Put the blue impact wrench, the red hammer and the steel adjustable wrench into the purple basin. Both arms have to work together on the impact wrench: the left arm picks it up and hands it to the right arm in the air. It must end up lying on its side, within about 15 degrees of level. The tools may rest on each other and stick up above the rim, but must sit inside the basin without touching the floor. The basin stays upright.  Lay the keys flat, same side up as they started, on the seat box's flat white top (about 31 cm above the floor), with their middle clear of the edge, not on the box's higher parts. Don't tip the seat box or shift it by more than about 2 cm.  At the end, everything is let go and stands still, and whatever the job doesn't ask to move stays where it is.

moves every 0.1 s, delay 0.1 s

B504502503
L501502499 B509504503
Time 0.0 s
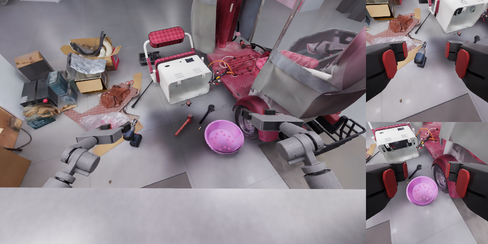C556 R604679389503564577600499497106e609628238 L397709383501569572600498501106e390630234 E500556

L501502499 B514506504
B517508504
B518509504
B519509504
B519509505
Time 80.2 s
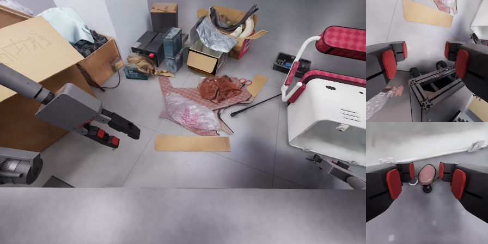C555 R724735341541570558583499443079e651616228 L443647332555584500584445500106e370604287 E500556

R500500500
R500500500500500500506
R502502498
R500502500500500500512
hold
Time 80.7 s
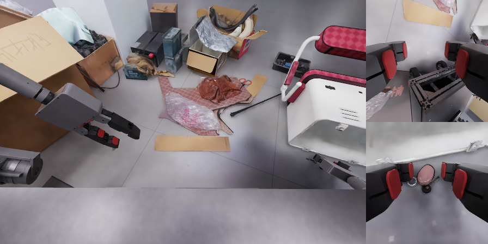C555 R725735341541570558582499443083e650617228 L443647332555584500584445500106e370604287 E500556

R499500500500500500493
R499500500500500500495
R500500500500500500493
R500500500500500500493
R500500500500500500493
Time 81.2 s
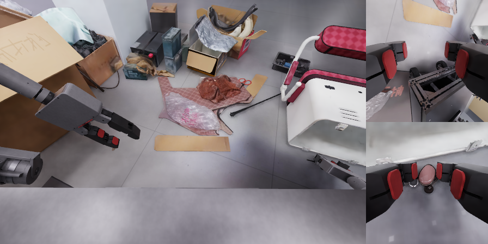C555 R724735341541570558582499443063e650617228 L443647332555584500584445500106e370604287 E500556

R500500500500500500493
R500500500500500500493
R500500500500500500493
R500500500500500500493
R500500500500500500493
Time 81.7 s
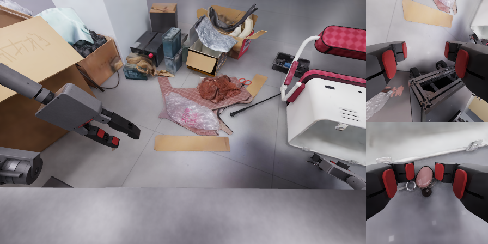C555 R724735341541570558582499443039e650617228 L443647332555584500584445500106e370604287 E500556

R500500500500500500493
R500501500500500500493
R500500500500500500494
R500500500500500500495
R500500500500500500495
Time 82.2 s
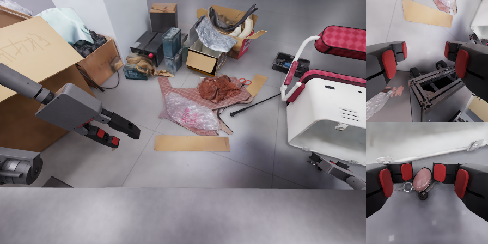C555 R724735341540570558582500443021e650616228 L443647332555584500584445500106e370604287 E500556

R500500500500500500495
R500500500500500500507
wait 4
R499492498500500500490
R498483496
R500468489
R499456485
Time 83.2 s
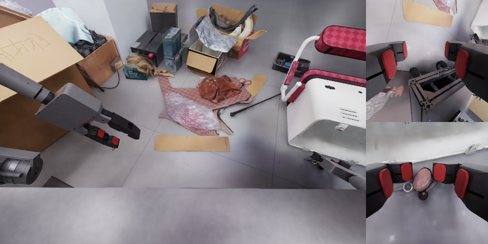C555 R723729341540570559583500444021e658607225 L443647332555584500584445500106e370604287 E500556

R500446479
R499440478499502500490
R498437480499503500490
R498436481
R498436483500502499490e514426502
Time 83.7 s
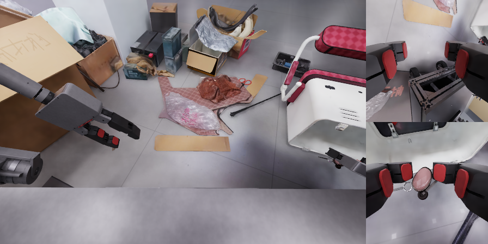C555 R721699332541570558581500442021e677572220 L443647332555584500584445500106e370604287 E500556

R500439485500503499490e509424512
R498464491
R495470493
R498473494499501500490
R503458491499503500490
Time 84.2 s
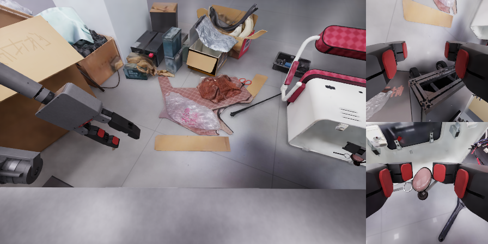C555 R719675327543570557579500439021e680543220 L443647332555584500584445500106e370604287 E500556

R504443493500504500490e490478462
R507435495500504500490e488474467
R517444508499506501490
R527452522499506501490
R533474537500504501490
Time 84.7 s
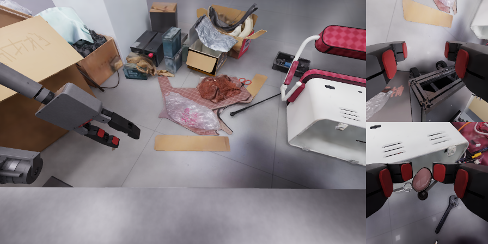C555 R725646328548570553575499434021e677531212 L443647332555584500584445500106e370604287 E500556

R538491547500503501490e511503545
R536500546e509507547
R531501544501502500490
R521503531
R514502521
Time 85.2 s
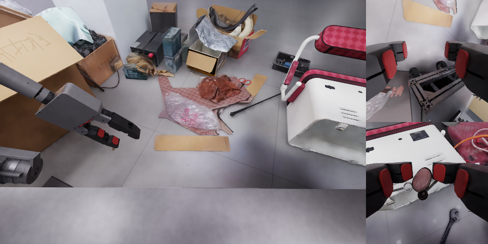C555 R744641349550570550571499430021e680530232 L443647332555584500584445500106e370604287 E500556

R507501511
R502500504
hold
hold
hold
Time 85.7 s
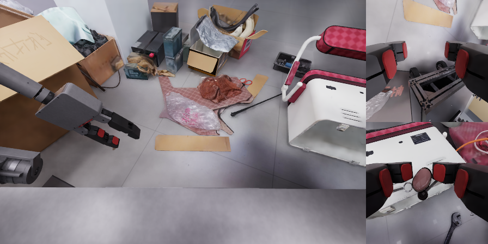C555 R747642353550570550571499430021e681531238 L443647332555584500584445500106e370604287 E500556

R502500507
R504500514
R507501526
R510502535
R510504542
R511506545
